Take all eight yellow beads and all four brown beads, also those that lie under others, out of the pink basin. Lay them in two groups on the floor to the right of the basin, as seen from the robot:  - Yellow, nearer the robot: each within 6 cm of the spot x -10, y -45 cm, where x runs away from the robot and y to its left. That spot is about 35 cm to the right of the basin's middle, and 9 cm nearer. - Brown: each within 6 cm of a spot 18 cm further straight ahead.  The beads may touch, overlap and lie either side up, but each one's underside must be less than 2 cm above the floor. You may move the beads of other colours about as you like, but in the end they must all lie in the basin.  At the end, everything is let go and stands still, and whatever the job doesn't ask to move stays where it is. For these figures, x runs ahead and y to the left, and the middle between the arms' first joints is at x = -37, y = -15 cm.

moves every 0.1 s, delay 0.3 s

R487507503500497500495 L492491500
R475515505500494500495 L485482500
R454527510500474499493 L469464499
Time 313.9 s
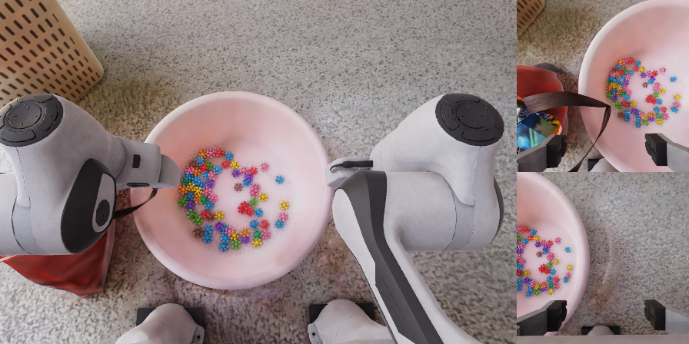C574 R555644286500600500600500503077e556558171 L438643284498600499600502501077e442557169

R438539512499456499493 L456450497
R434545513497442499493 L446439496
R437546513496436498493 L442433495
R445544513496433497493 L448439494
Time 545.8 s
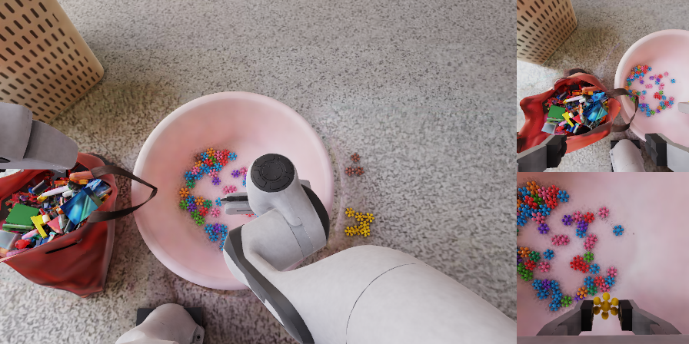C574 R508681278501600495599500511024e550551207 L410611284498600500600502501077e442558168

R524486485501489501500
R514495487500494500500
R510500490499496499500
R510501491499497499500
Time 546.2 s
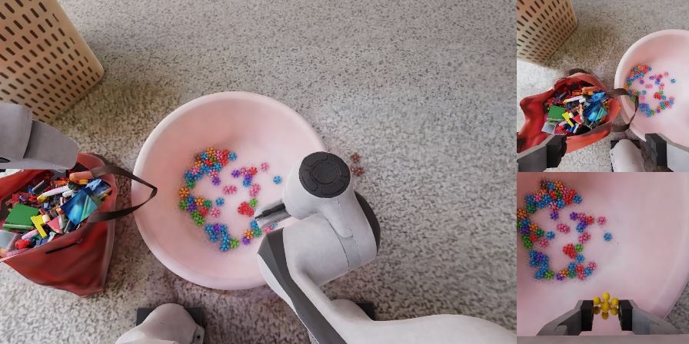C574 R522669277499600500592500539024e562553187 L410611284498600500600502501077e442558168

R509501492499497499500
R509500493
R507498494
R504497496
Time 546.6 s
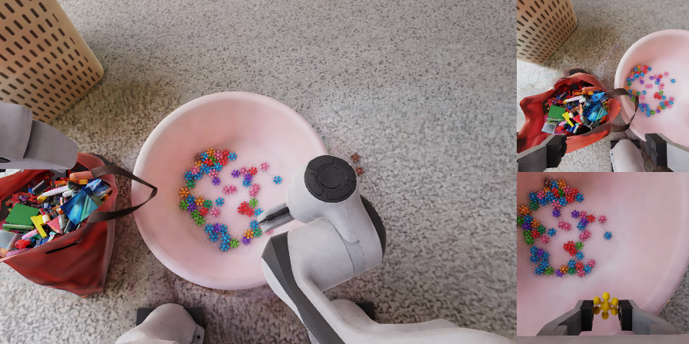C574 R523669276500600500591500542024e563554184 L410611284498600500600502501077e442558168

R501497498
R499498499
hold
hold
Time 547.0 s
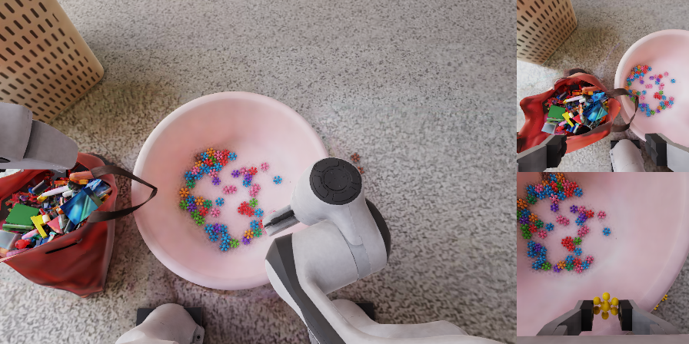C574 R525669275500600499590500543024e563554182 L410611284498600500600502501077e442558168

R499501501
R499501501
R499501501
R499501501
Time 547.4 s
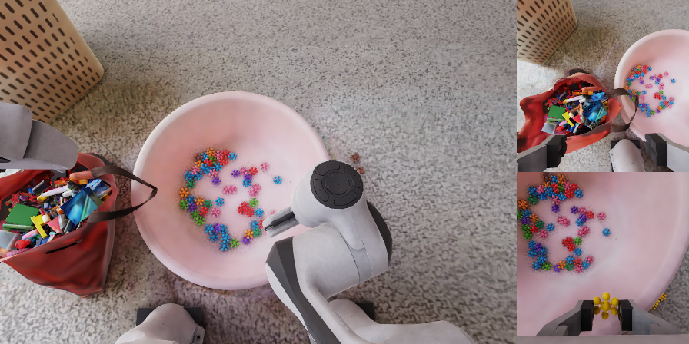C574 R525668274500600500590500544024e564555180 L410611284498600500600502501077e442558168

R499501501
R499501501
R499501501
R514496501500501499500
R530491502500501497500
R557490506500494494500
R579488510500486492500
R591499513497479492500
R593510513494475493500
R577537508492475496500
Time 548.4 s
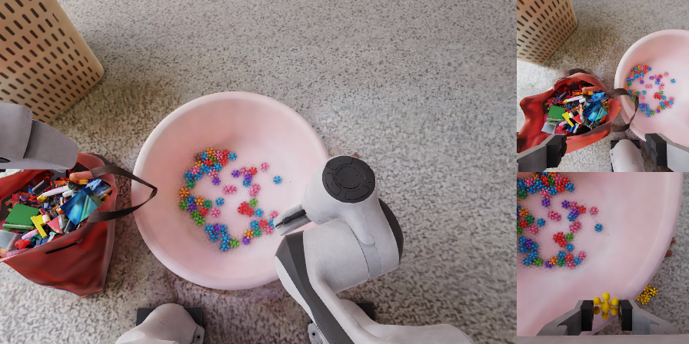C574 R538667276505600499588496547024e562555179 L410611284498600500600502501077e442558168

R560562505491477499500
R539586502493484503500
R525601498495490506500
R515599495497494508500
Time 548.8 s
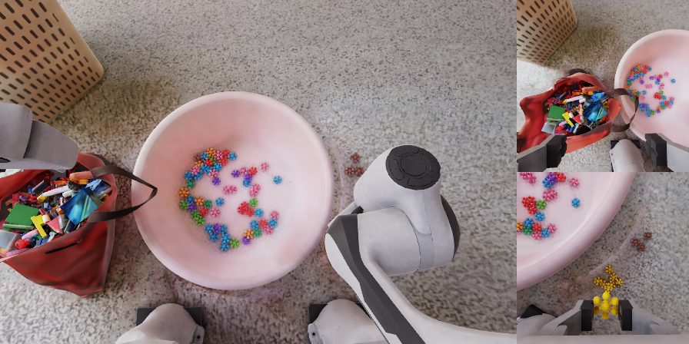C574 R561670278510599497577495564024e561555182 L410611284498600500600502501077e442558168

R510591493498497509500
R507572495499497507500
R503557499500497505500e494528594
R500542503501497503500e501526571
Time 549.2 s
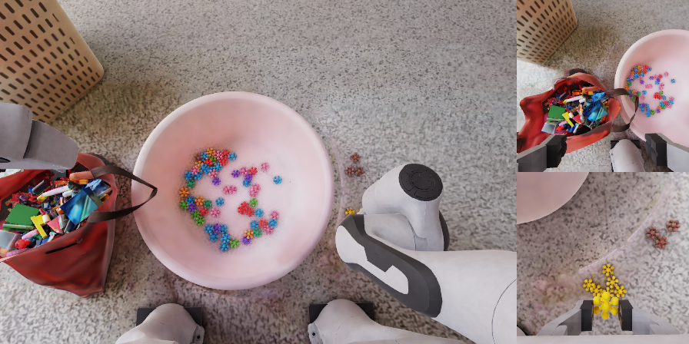C574 R568694276501600495571503571024e560552210 L410611284498600500600502501077e442558168

R500534504e508524555
R502526504
R503519506
R502512507501499499514
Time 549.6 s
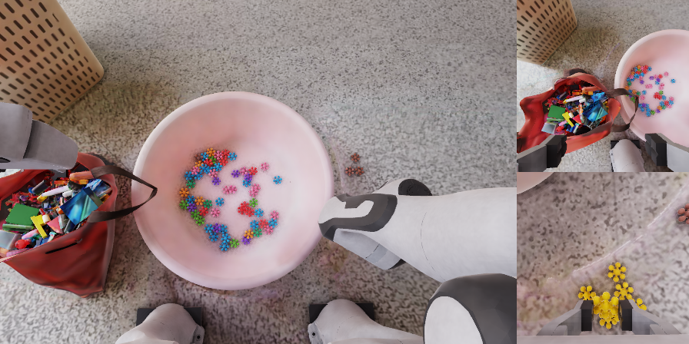C574 R569709274495600494569508572024e558557235 L410611284498600500600502501077e442558168

R501508507501499499508
R501495508
R502484509501499499495
R500461512502499499507
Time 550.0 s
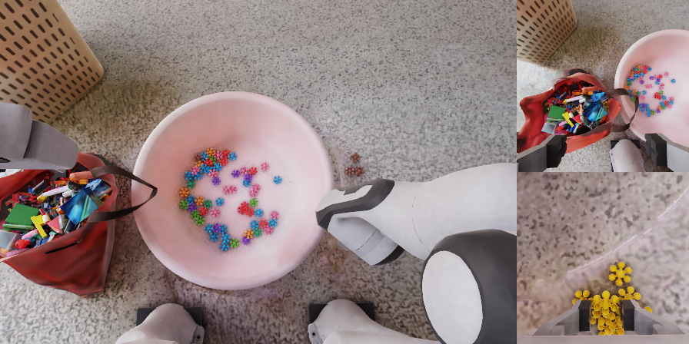C574 R569713273494600494569509572032e560560242 L410611284498600500600502501077e442558168

R495439516503499501500
R485415518506500503500
R476399516508500505500
R464395514511499506500
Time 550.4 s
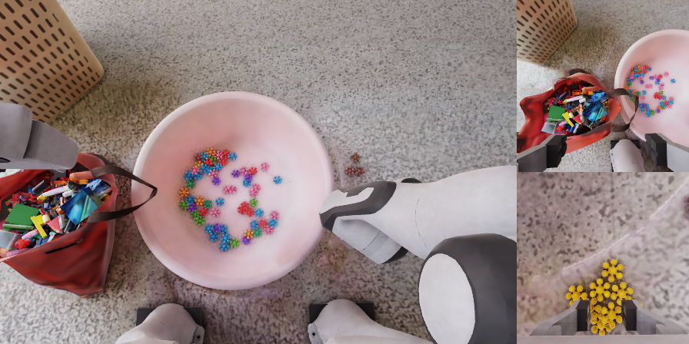C574 R572711276495600493568508573031e559558237 L410611284498600500600502501077e442558168

R457397513512499506500
R444412514513499506500
R432426516513499506500
R417449519512499507500
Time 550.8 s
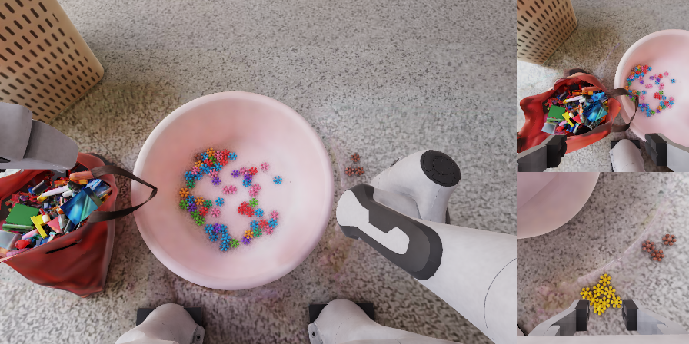C574 R565681284489599498567508573032e560552203 L410611284498600500600502501077e442558168

R408466521511499507500e515504491
R403485524510498505500e509495522
R402498528511499503500
R403513531512499502500
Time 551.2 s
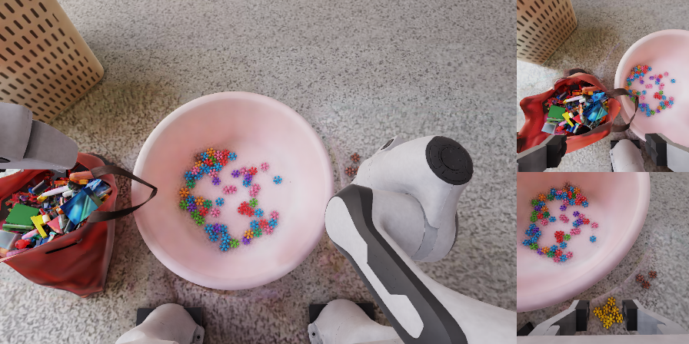C574 R548663288484598510566503575032e560554182 L410611284498600500600502501077e442558168

R404525534511499501500
R406538536509499502500
R406546538508499503500
R408554539505500505500
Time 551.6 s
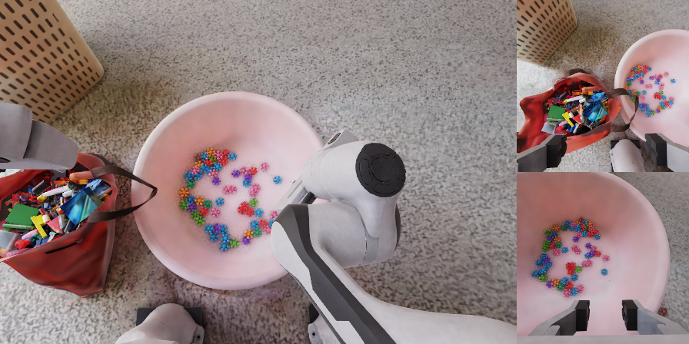C574 R520659294480595523564495577032e561553188 L410611284498600500600502501077e442558168

R409560539503500506500
R411564538500501507500
R412566537498501508500
R420562534496502508500
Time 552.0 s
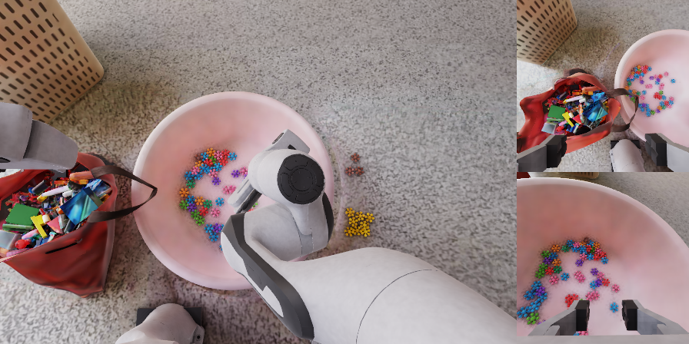C574 R495669301477592532562489577032e548552211 L410611284498600500600502501077e442558168

R429557531496502508500
R445544525497503507500
R458533521498503506500
R473519514499503505500
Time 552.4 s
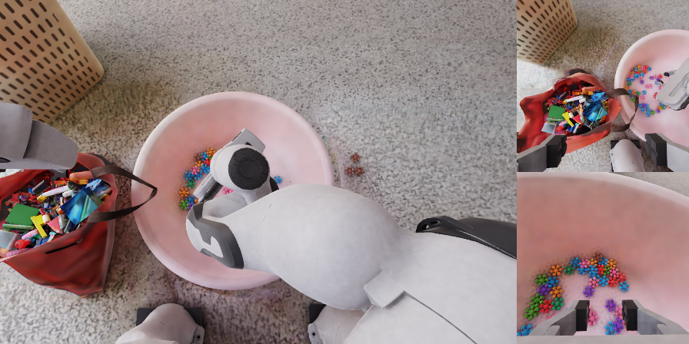C574 R472686309471591529562494578032e533561236 L410611284498600500600502501077e442558168

R483508509500502504500
R489502506501502503500
R492500504501502502500
R493500503
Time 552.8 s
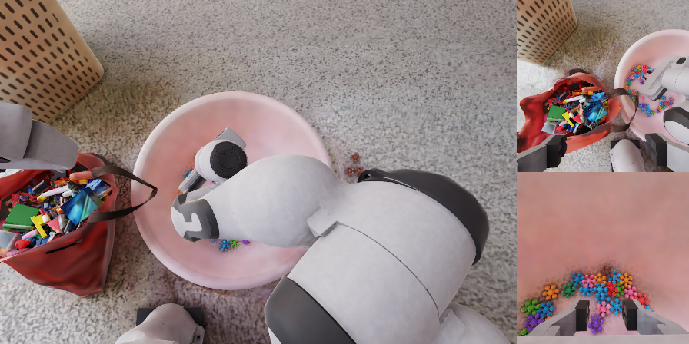C574 R462697313468591526563499578032e526570248 L410611284498600500600502501077e442558168

R493500502
R493501502
R494502501
R495503500
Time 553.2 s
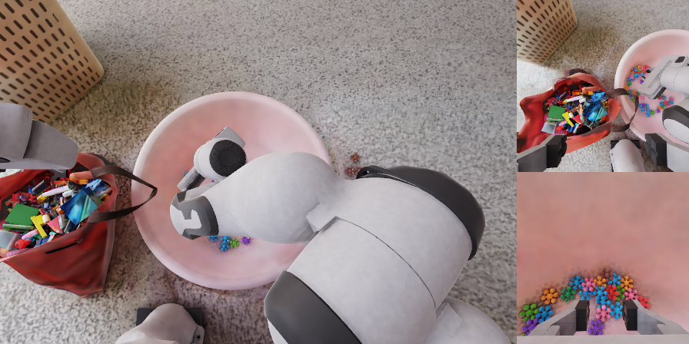C574 R461696314467591527563500578032e526570249 L410611284498600500600502501077e442558168

R497503500
R498502500
hold
hold
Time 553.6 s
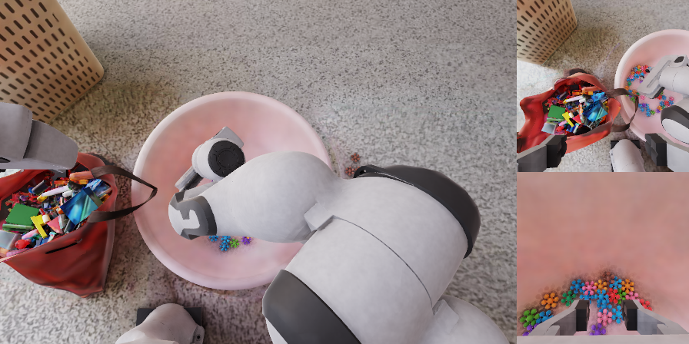C574 R460697314467590527564500577032e525571249 L410611284498600500600502501077e442558168

R502499501
R502499500
R502499500
hold
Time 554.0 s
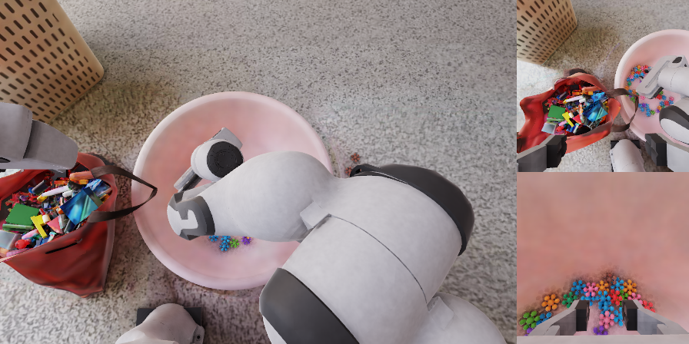C574 R459697314467590527564500577032e524571250 L410611284498600500600502501077e442558168

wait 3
R500509504502501504496
R499519509504503507500
R495532514506505510500
R492543518507506512507
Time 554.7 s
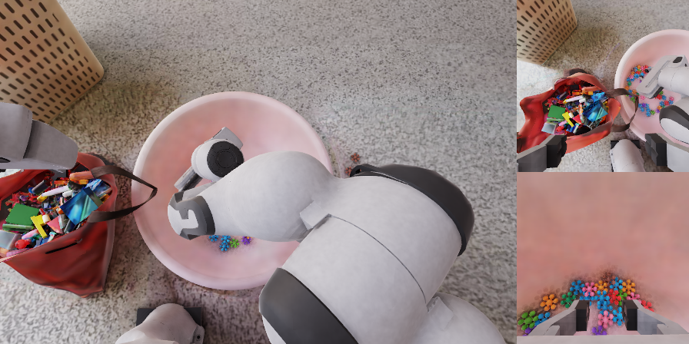C574 R459697315467590528564500577032e524572251 L410611284498600500600502501077e442558168

R488542518505504509500
R484538518503501507500
R484527517501499504500
R485517515501498503500
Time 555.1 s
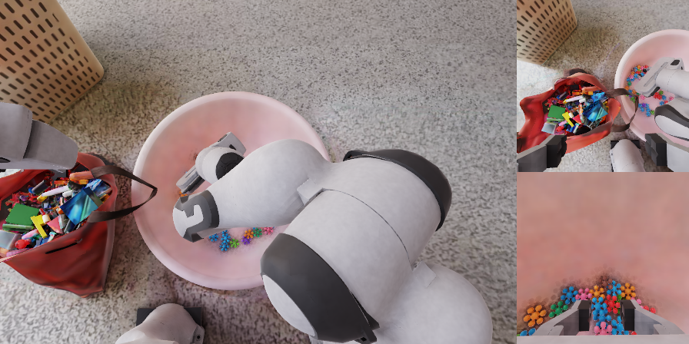C574 R459703317462585536569500573029e524579258 L410611284498600500600502501077e442558168

R487509512501498503500
R489506510502497502500
R491506507502497501500
R492506505501497501500
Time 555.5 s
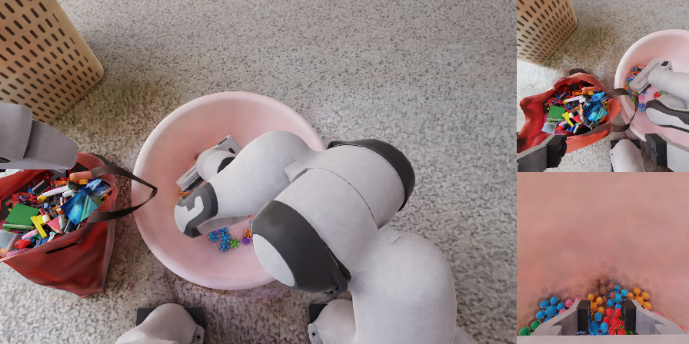C574 R456713321460584537571502571030e522589265 L410611284498600500600502501077e442558168

R493505504501497501500
R495504504501497501500
R496503503501497500500
R496503503501497500500
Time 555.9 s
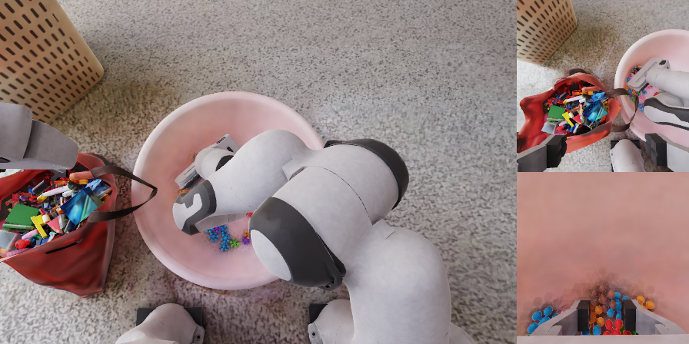C574 R455714322459583538571503570030e522590266 L410611284498600500600502501077e442558168

R496503503501497500500
R496503503501497500500
R497503502
R499503502
R500503501
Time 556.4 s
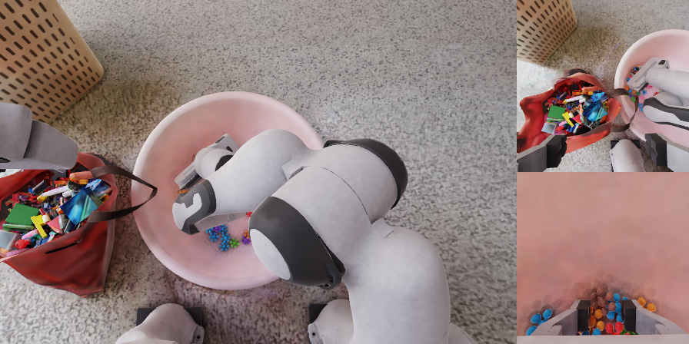C574 R454714322459583538570502572030e522591267 L410611284498600500600502501077e442558168

R501503501
R501503500
R502503500
R502503500
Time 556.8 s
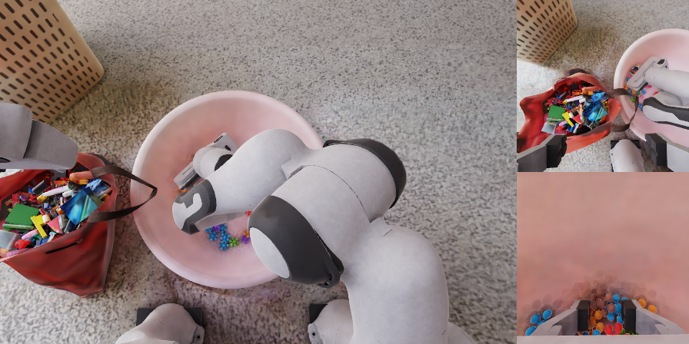C574 R453714323458583538569502572030e521591267 L410611284498600500600502501077e442558168

R502503500
R502503500
R502503500
R502503500
R502503500500500500506
R502503501500500500506
R503503502500500500516
R504503502499501500513
R505503503499501500524
R506503503499501500516
R506503503499501500524
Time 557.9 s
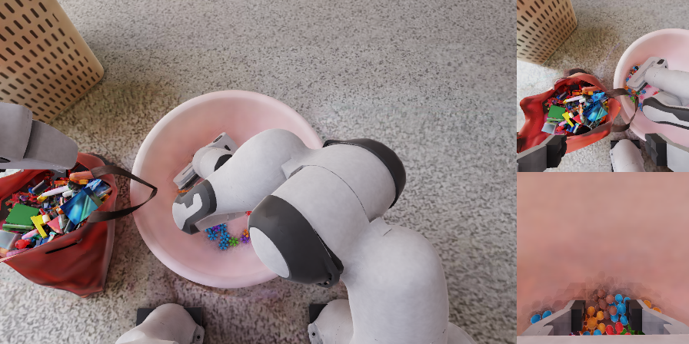C574 R453714323458583538568502573044e521592267 L410611284498600500600502501077e442558168

R506503502499501500513
R511495498499501500509
R515487493
R518477487
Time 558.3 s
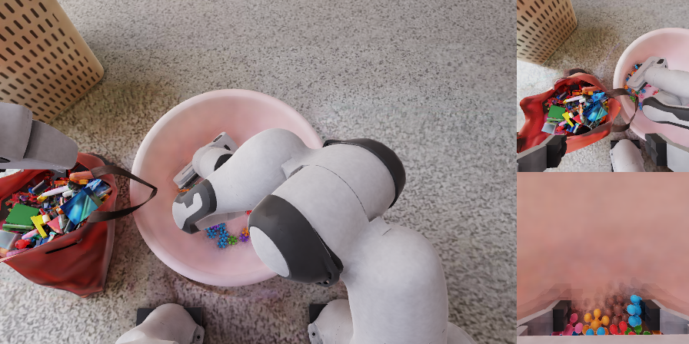C574 R452714323458582538568502573078e522592267 L410611284498600500600502501077e442558168

R521468480
R520464477500500499495
R518461476500499499495
R514465479500499499493
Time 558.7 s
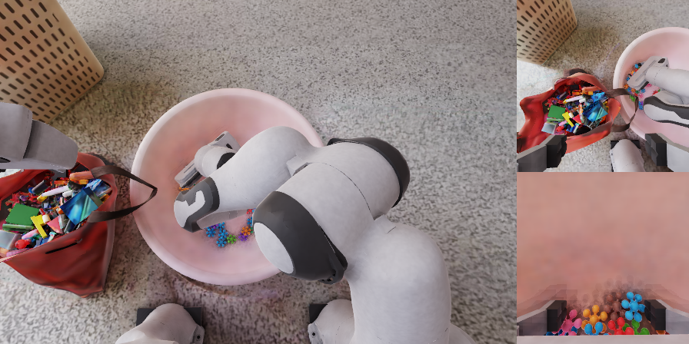C574 R454713324458582538569503572078e523591268 L410611284498600500600502501077e442558168

R511472482500500499493
R510478485500500499495
R508483487499501499493
R508484488499501500493
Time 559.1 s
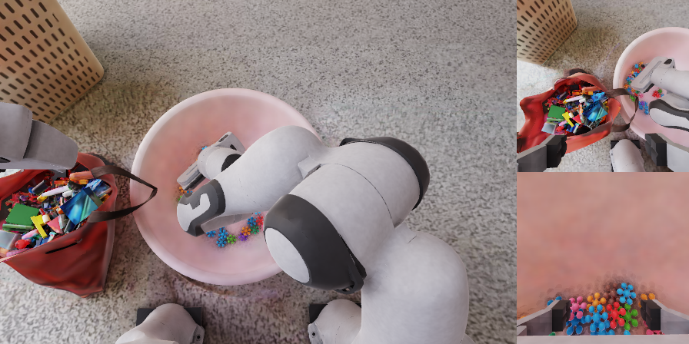C574 R457708321457582537569502573064e526586266 L410611284498600500600502501077e442558168

R507484489499501500493
R507484490500501500496
R506485493500501500493
R504488496500501500507
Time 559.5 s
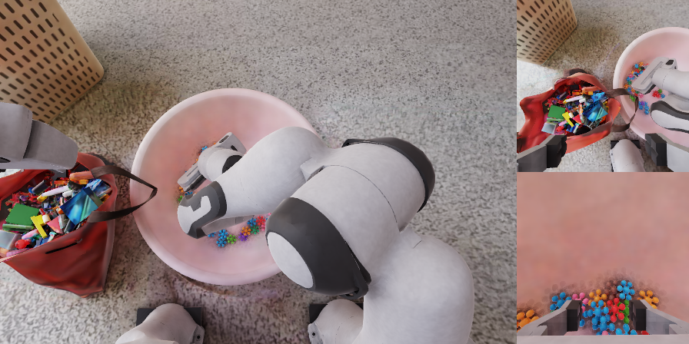C574 R458707319457583537568502573055e527584264 L410611284498600500600502501077e442558168

R501492499
R500498501
R499502502
R498504502
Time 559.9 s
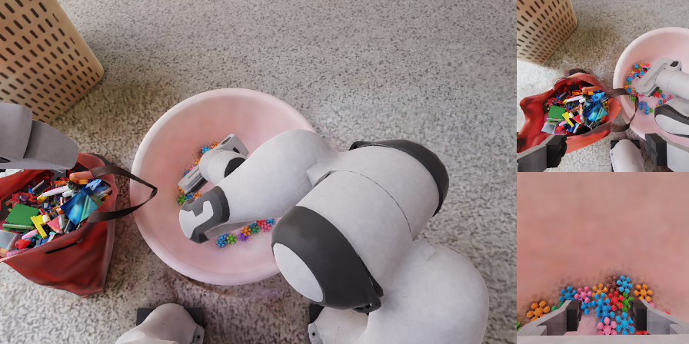C574 R459703317458583537569502573044e528581262 L410611284498600500600502501077e442558168

R498504502
R498503502
R498503503
R498503503
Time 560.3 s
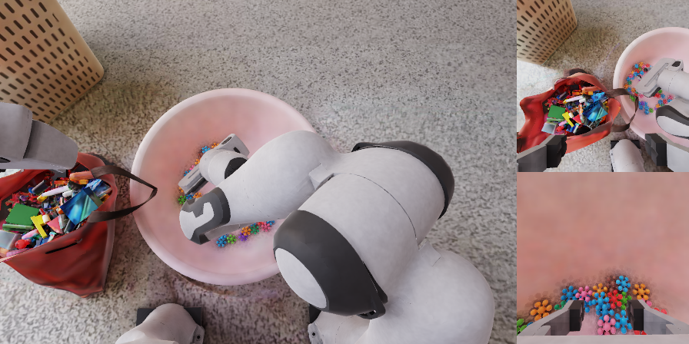C574 R460703317458583537569502573042e528580261 L410611284498600500600502501077e442558168

R498503503
R498503503
R497503503
R495507510500502495496
R493511516501503489500
R490516520502503487500
R483518521503501487500
R483517515503500492500
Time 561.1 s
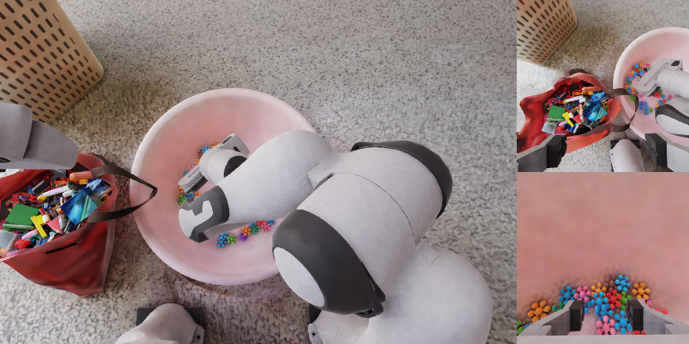C574 R461705319462585537571502570034e524581260 L410611284498600500600502501077e442558168

R489519513503499495500
R496518510503499497500
R501516509
R502511508502499498500
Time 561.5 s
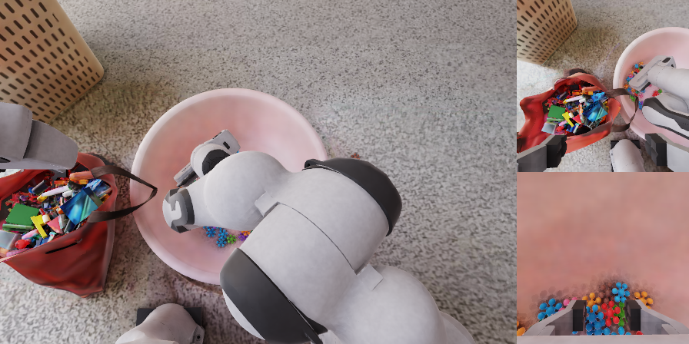C574 R456709322470588538572495569038e514583255 L410611284498600500600502501077e442558168

R500507506503499499500
R499503505503499499500
R500504504503499499500
R500504504503499499500
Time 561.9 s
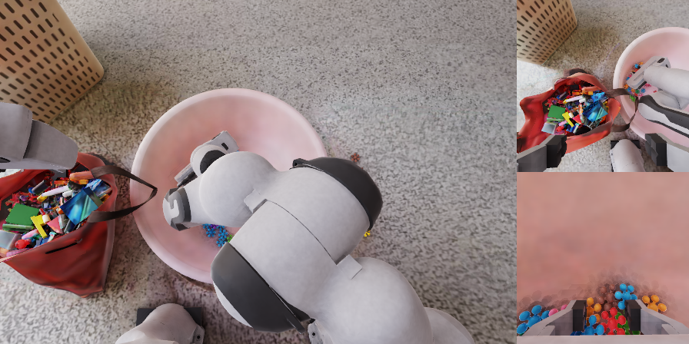C574 R456714324472588537572494569038e511587257 L410611284498600500600502501077e442558168

R500504504503499499500
R500504504503499499500
R500504504503499499500
R500504503
R501505502
R500505501
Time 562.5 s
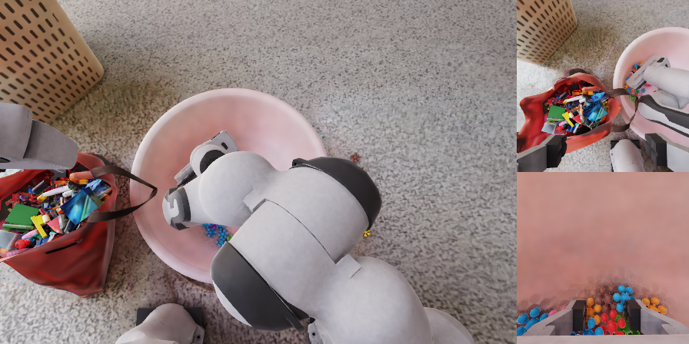C574 R456714324471588538572494569038e511588257 L410611284498600500600502501077e442558168

R501505500
R500505500
R500505500
R500505500
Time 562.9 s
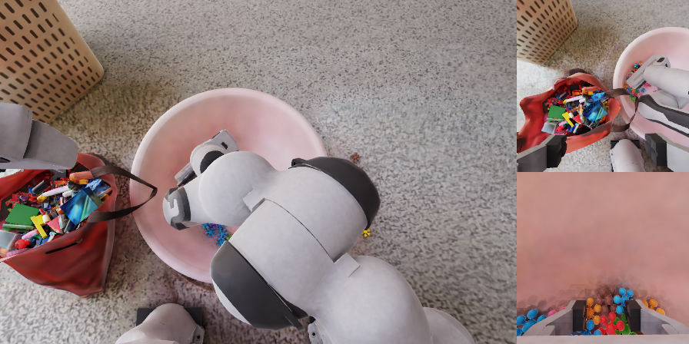C574 R456714325471587539572492569038e511588257 L410611284498600500600502501077e442558168

R501505500
R501505500
R501505499499499500505
R501505499498499501505
R501505499497499502515
R501505498496499504512
R501504498495499504520
R501503497495498504512
R501503495496498503519
